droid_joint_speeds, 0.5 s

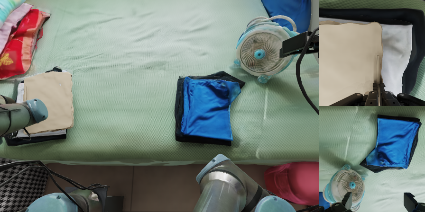R joints 46 -128 112 -94 -71 -40, 368 -337 465, 46 1 -89, 0 100 1, 88. L joints 115 -77 134 -169 -88 13, 394 624 94, 32 18 -93, -22 97 11, 5. Camera 60 -10 802, 44 3 -90, 1 -100 -3

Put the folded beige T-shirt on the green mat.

[0.00, 0.00, 0.00, 0.00, 0.00, 0.00, 0.00, -0.15, -0.04, 0.08, -0.03, 0.06, -0.14, 1.00]
